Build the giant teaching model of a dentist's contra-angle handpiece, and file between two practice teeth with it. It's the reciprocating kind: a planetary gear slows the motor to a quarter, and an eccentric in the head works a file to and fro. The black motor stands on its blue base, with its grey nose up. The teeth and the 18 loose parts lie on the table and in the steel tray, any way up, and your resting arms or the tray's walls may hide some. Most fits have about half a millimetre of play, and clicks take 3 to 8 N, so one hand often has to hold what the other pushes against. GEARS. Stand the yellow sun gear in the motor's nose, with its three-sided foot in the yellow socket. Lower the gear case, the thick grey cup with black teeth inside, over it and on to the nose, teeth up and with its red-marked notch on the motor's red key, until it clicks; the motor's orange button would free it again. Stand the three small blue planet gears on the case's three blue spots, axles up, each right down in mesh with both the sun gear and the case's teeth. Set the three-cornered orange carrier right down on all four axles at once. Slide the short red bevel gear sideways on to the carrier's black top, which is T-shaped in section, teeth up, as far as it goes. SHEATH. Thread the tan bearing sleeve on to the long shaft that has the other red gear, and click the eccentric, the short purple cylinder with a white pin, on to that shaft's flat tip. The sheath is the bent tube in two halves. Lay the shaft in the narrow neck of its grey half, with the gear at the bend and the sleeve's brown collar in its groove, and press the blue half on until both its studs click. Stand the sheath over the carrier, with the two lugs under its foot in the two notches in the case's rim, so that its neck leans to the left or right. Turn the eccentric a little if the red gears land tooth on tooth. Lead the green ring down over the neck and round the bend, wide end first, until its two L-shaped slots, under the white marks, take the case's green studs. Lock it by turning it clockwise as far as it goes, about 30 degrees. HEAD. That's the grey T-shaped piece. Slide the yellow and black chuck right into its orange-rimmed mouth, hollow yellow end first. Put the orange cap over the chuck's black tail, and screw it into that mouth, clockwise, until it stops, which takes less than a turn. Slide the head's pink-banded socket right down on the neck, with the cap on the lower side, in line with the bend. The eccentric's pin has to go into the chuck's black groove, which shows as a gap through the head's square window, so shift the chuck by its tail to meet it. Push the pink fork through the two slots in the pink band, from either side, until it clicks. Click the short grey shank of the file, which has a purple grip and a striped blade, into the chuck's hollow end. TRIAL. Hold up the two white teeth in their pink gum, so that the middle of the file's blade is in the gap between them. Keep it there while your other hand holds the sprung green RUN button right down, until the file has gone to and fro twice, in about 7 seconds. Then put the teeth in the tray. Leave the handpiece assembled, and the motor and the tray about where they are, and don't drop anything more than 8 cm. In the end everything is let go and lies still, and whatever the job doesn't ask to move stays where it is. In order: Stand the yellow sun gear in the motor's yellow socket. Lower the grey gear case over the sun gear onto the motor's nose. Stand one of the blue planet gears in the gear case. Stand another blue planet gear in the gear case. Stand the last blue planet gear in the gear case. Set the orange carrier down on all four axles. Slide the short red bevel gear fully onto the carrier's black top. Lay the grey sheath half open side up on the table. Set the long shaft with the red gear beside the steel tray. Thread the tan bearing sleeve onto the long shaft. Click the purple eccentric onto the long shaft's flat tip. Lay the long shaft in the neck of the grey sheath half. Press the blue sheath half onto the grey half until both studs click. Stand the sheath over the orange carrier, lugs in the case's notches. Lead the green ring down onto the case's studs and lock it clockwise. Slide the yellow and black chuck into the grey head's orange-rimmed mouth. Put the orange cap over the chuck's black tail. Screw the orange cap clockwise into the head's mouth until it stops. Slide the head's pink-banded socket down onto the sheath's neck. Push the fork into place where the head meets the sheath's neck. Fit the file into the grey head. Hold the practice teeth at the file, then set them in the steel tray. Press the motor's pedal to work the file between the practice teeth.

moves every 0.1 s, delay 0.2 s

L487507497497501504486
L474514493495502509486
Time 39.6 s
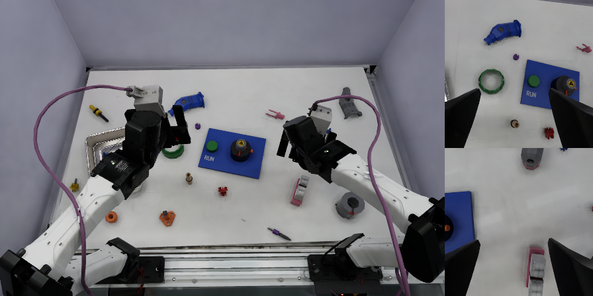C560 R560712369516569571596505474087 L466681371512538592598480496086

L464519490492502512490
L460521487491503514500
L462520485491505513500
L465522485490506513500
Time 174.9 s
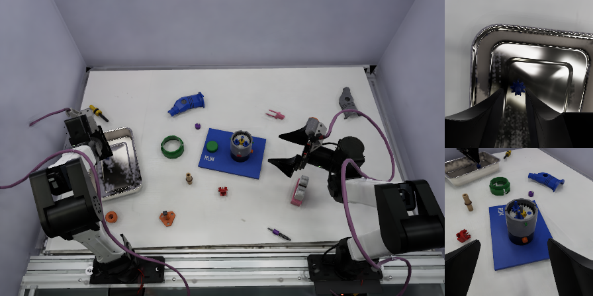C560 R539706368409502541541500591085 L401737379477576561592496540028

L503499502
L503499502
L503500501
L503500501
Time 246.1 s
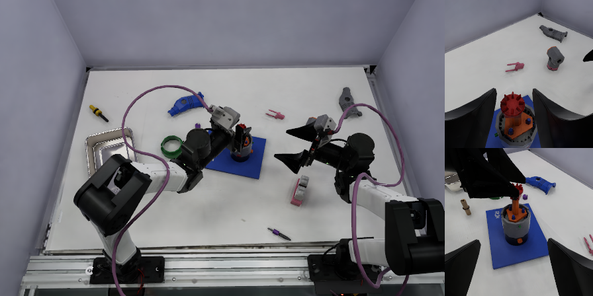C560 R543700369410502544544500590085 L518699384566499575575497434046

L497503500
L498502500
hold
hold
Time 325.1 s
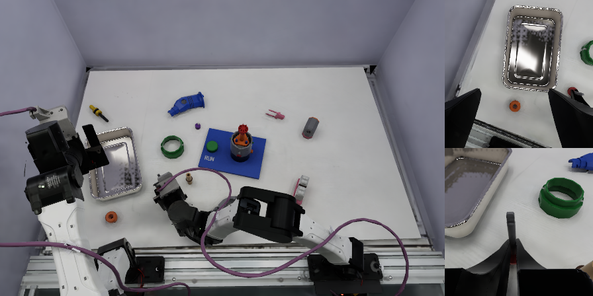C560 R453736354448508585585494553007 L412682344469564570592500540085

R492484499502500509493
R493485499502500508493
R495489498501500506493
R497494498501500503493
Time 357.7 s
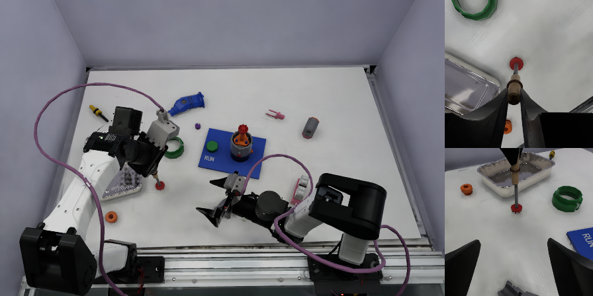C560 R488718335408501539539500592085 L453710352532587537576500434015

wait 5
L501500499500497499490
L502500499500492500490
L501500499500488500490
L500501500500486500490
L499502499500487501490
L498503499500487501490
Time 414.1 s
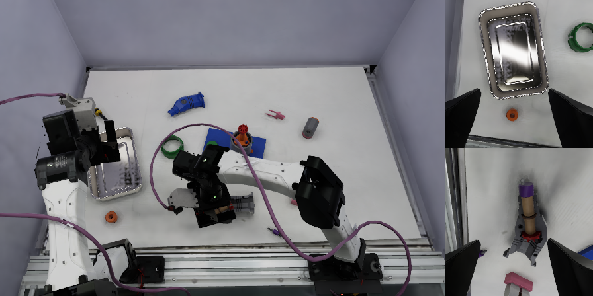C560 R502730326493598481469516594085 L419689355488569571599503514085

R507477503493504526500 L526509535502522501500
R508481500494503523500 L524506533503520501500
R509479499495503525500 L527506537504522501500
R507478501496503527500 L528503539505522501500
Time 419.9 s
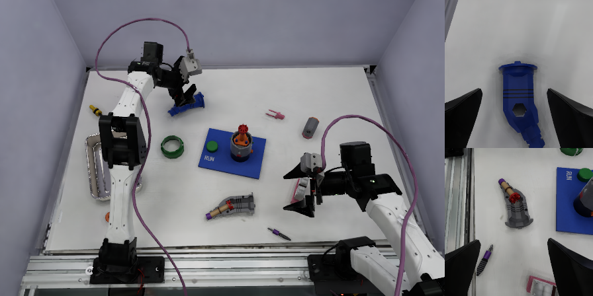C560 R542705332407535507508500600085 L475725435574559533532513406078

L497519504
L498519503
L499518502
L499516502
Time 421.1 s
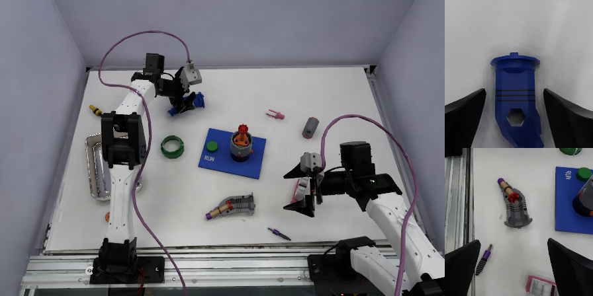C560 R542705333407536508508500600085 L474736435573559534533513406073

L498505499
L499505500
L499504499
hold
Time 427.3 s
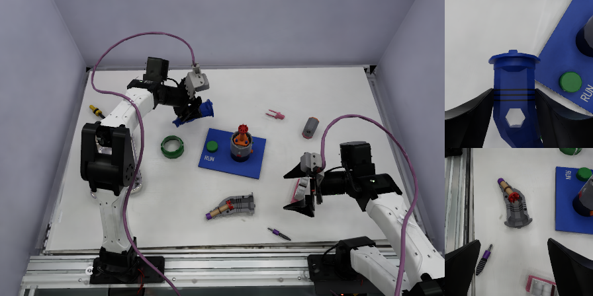C560 R542705333407536508508500600085 L484714407577557531533507406051

L517477462506501496490
L517479462506501496490
L517481462505501496490
L517482461505502496490
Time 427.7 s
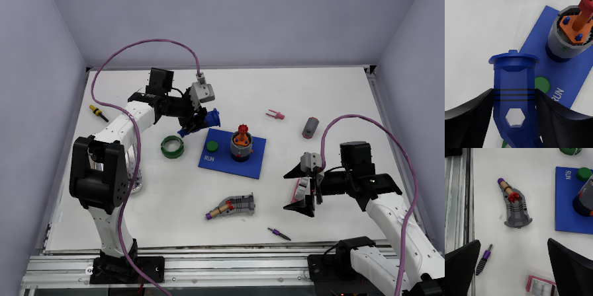C560 R542705333407536508508500600085 L489709394579554529530507405051

L517484461505502495490
L516486460505502495490
L516488460505503495490
L517488461505503495490
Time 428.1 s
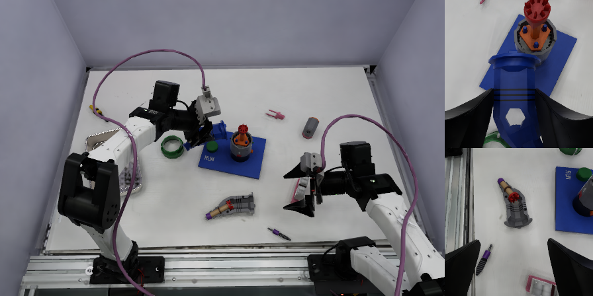C560 R542705333407536508508500600085 L495707380582551526526507404051

L517489462505504495490
L517492461504504495490
L517494460504504495490
L516496460504504494490
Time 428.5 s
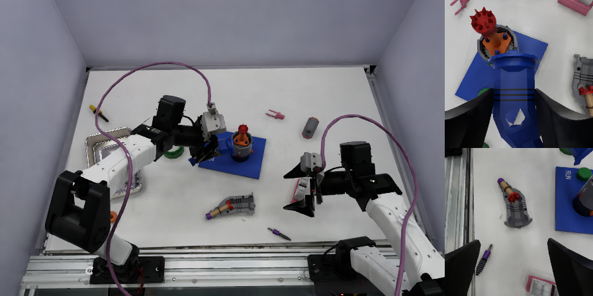C560 R542705333407536508508500600085 L500706367585548521521506402051

L516498461503505494490
L516499462503505494490
L516500465503505494490
L516504464503506493490
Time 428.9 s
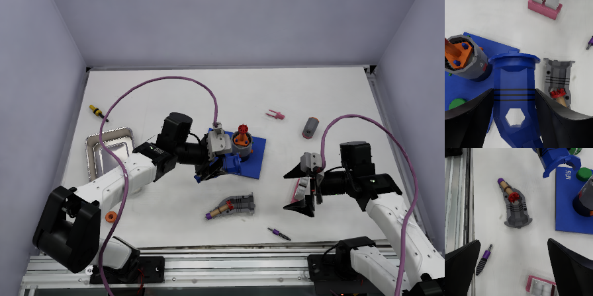C560 R542705333407536508508500600085 L505708353588546514513505401051

L516507465503505493490
L512504477504503493490
L511507481504502493490
L510508488504501493490
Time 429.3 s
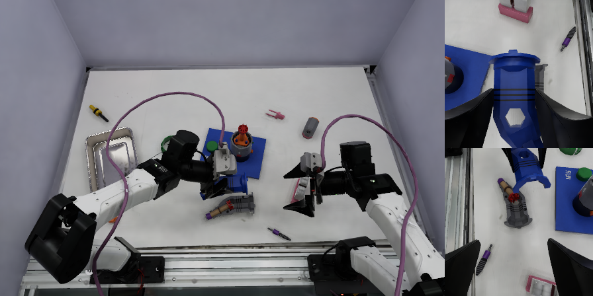C560 R542705333407536508508500600085 L510712340590543505505503400051

L509509489504501493490
L508510494504500494490
L507511500504498495490
L506512502503498496490
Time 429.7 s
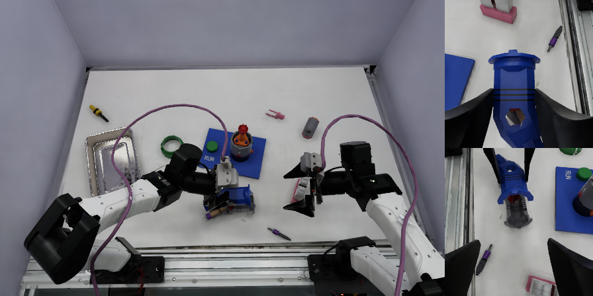C560 R542705333407536508508500600085 L512717334592540502501502400051

L504510502503498496490
L504506503503498496490
L503505503504498496490
L503505503504498497490
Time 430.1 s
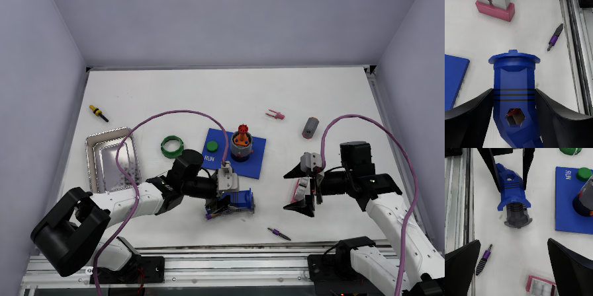C560 R542705333407536508508500600085 L513721333592539502501502400051

L503507502503498498490
L503507502503498498490
L502506502503499498490
L501503502503499498490
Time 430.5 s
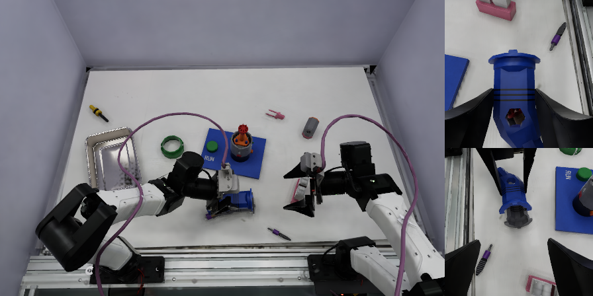C560 R542705333407536508508500600085 L514724334593538503502503400051

L501500501503499498490
L501498501503499498490
L500499501503498498490
L500499501502498498490
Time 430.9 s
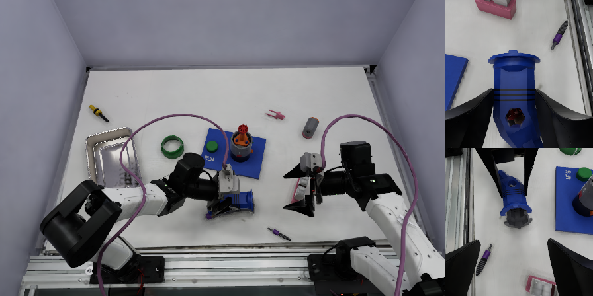C560 R542705333407536508508500600085 L515725334593538503502503400051

hold
L501498501
L501498501
hold
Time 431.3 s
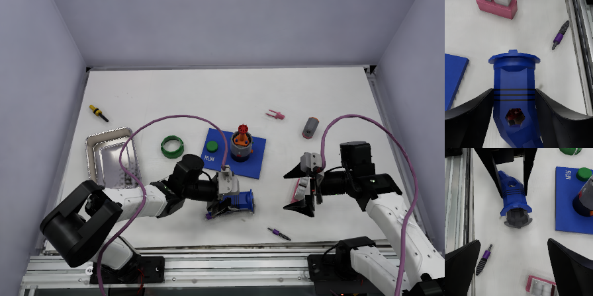C560 R542705333407536508508500600085 L514725334593537504503504400051

hold
hold
hold
L500502500500501501490
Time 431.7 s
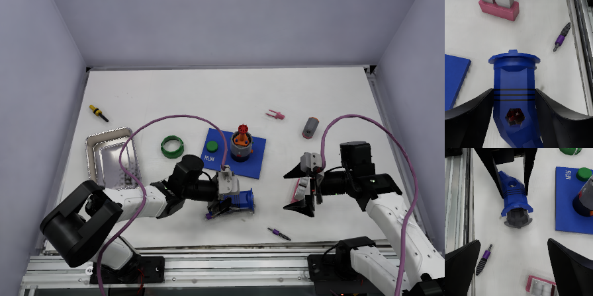C560 R542705333407536508508500600085 L515725334593536505503505400051

L500505501
L500505501
L500508500
L501510500500502501490
L502509500
L501510500
L501508499
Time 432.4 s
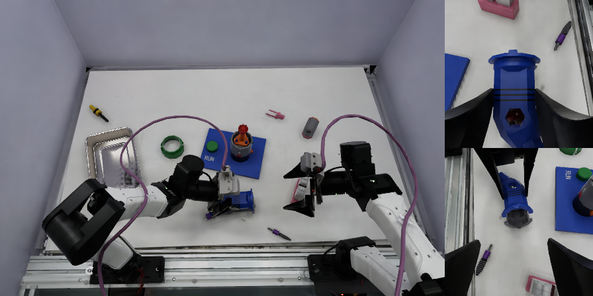C560 R542705333407536508508500600085 L515727334593537505503504400051

L501506499
L501504499
L501503499
L501503499
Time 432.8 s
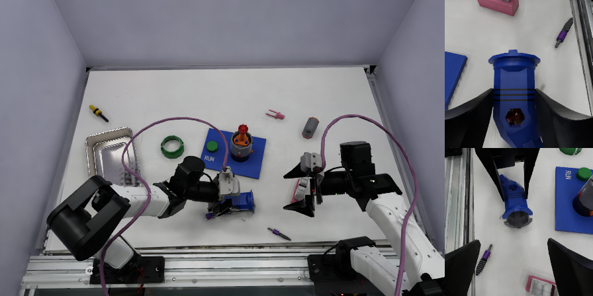C560 R542705333407536508508500600085 L515728334593537505503504400051

L501503499
L500503499
hold
hold
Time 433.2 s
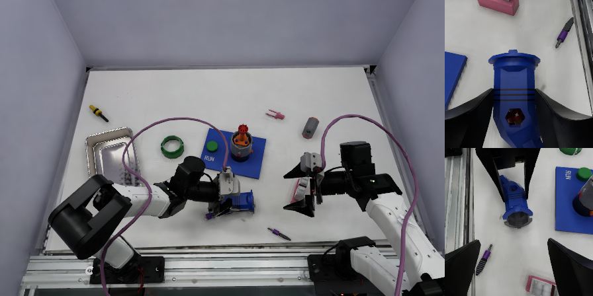C560 R542705333407536508508500600085 L515729334593537505503504400051

hold
hold
hold
hold
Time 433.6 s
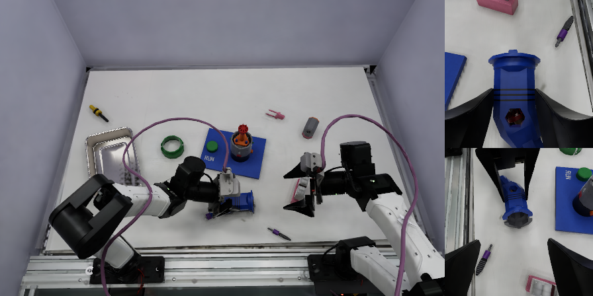C560 R542705333407536508508500600085 L515729334593537504502505400051

hold
hold
hold
L501502501
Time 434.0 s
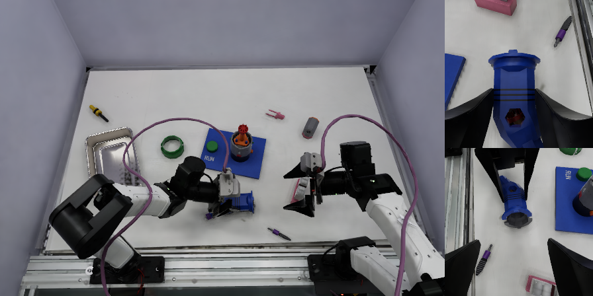C560 R542705333407536508508500600085 L515729334593537503502505400051

L501503502500499499490
L501504502
L502503502
L501502501
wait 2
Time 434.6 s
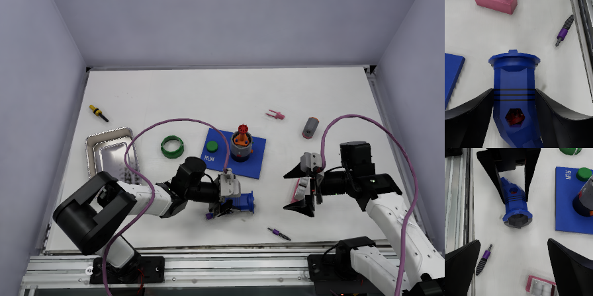C560 R542705333407536508508500600085 L516730334593537503502505400051

hold
L499503500
L500506500
L501508500
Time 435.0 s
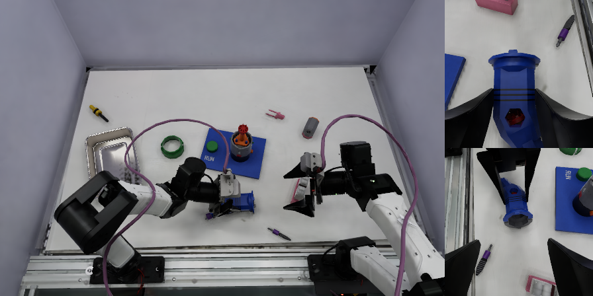C560 R542705333407536508508500600085 L516730335593536504502506400051

L501509501
L500507500
L499507499
L498506498498499502490
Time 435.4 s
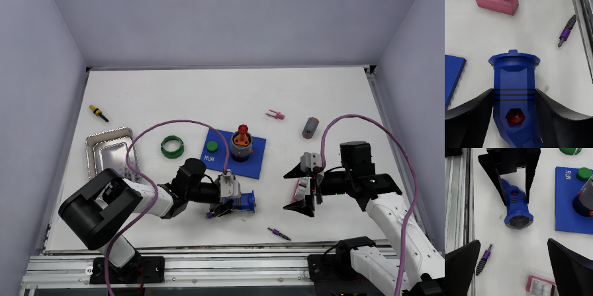C560 R542705333407536508508500600085 L516731335594535504502507400051

L498506498497499502490
L498507498497499503490
L498506498497499503490
L497506498497499503490
L498506498497499503490
L498506498498499502490
L498506498498499502490
L498506498498499502490
L497506498498499502490
L497505498498500502490
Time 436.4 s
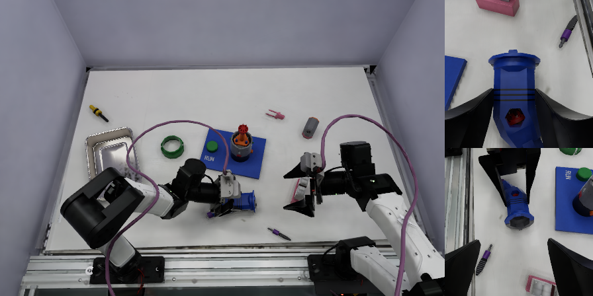C560 R542705333407536508508500600085 L517732335594534504502508400051

L498504498
L498504498
L498504498
L498504498
L498504498
L498504498
L498503498
L498503499
L498502499
L499502499
hold
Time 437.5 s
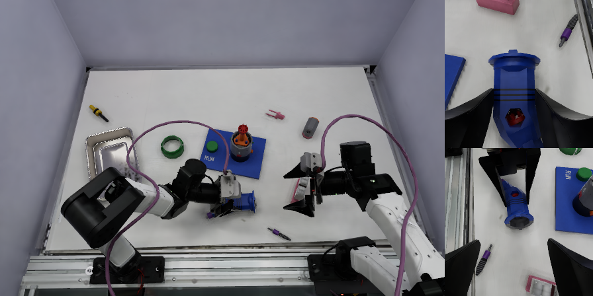C560 R542705333407536508508500600085 L517732335594535504502506400051

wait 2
L500502500
L501503501
L501504501
L502505502
L501505502
L500505502
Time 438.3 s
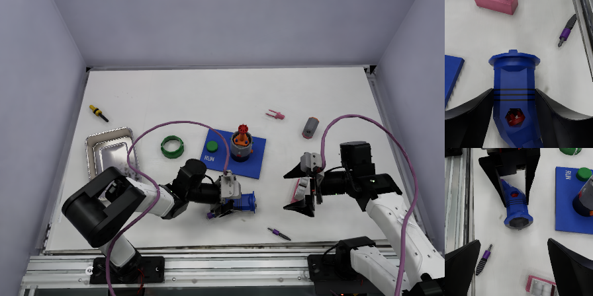C560 R542705333407536508508500600085 L517732335594534503501506400051

L500505502
L499505503499498502490
L499505503499498502490
L499505503499498502490
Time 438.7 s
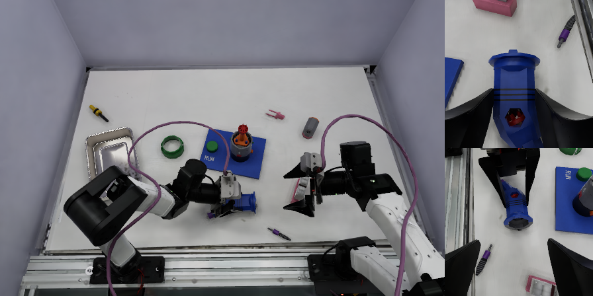C560 R542705333407536508508500600085 L517732335594534503500507400051

L499505503499498502490
L499505503499498502490
L499505503499498502490
L499505503
L499505503499498502490
L499505502499498502490
L499505502499498502490
L499505503499498502490
L499505503499498502490
L499503503
L499501503500498501490
L499501503500498501523
L499501503500498501523
L499501503500498501522
L504490509504498497500
L508482512507499494500
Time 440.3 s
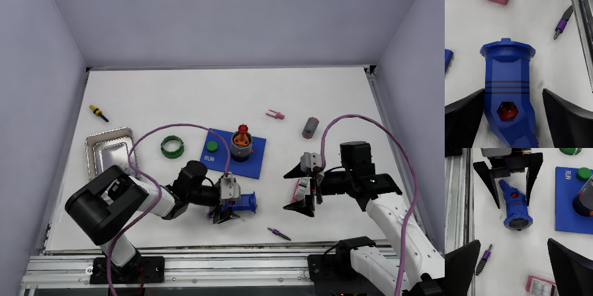C560 R542705333407536508508500600085 L515737333592539501500501400072

L508482511507499494500
L508482511506499494500
L507483510506500494500
L506485508505500495500
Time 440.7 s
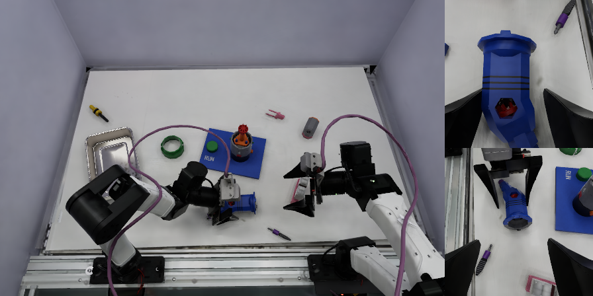C560 R542705333407536508508500600085 L515737333592540502501501400073

L506482505504500496500
L505479502502501498500
L503474501
L500473499
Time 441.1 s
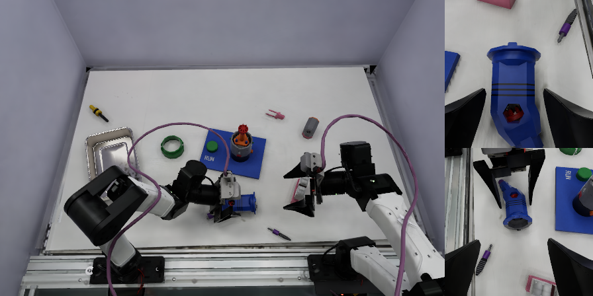C560 R542705333407536508508500600085 L516733335593535504502506400073

L498475495496501503500
L496478493495501505500
L495492492494501506500
L495504491493501506500
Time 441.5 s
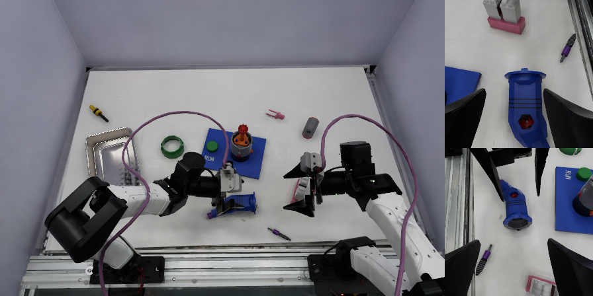C560 R542705333407536508508500600085 L518720337595530506502511401073

L495514491493501506500
L496516492493501506500
L497514493494501505500
L497513493494501505500
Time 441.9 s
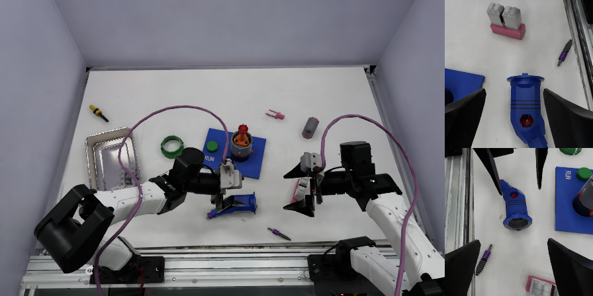C560 R542705333407536508508500600085 L518716337595531505502511401073

L498511495495501504500
L499508496497501503500
L501505497
L501501499
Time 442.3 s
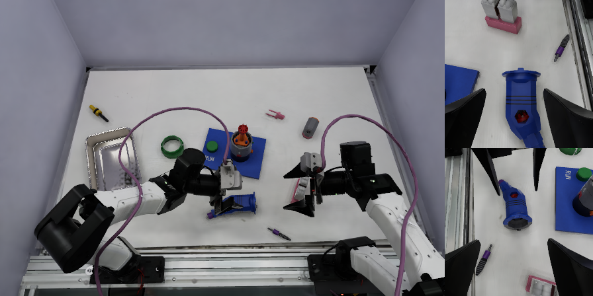C560 R542705333407536508508500600085 L517719335594535504502507400073

L502499500
L502498500
L502498500
L501498500
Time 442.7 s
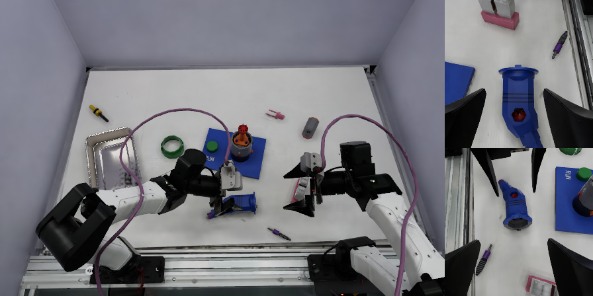C560 R542705333407536508508500600085 L517720335593536503501505400073

L501498501
L501498501
L501498501
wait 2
R498502500497500496500 L491490509500496496513
R496503500494499493500 L481481517499492493513
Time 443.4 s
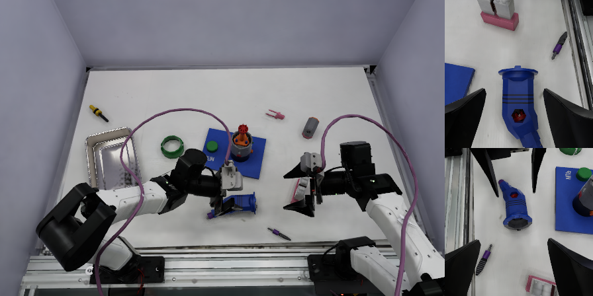C560 R542705333407536508508500600085 L517720335593536503501505400073

R495505500491499489500 L472472523498489490509
R496504499491500490500 L474475518498490491500
R498507498490501487500 L474478513497492491500
R499509497489501486500 L473484510495493492500
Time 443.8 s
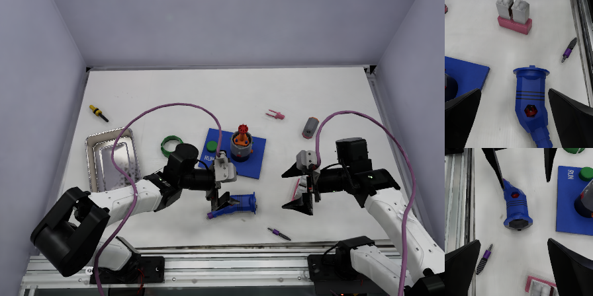C560 R541705333408540505506502600085 L513714341595530511509507401085

R497507498489501484500 L468484513494491491500
R499507498491501487500 L473487510495492493500
R500509497491502485500 L474485508496494492500
R501508497491501484500 L474484509496494492500
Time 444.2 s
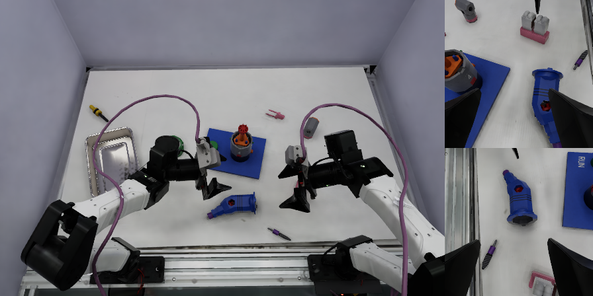C560 R539706333413550500505510599085 L505706348596521520519506402085

R499508497490500482500 L469482514496492492500
R500507497492501486500 L475487510497493494500
R501509496492501484500 L477485509498494494500
R501509496493501482500 L476482511498495493500
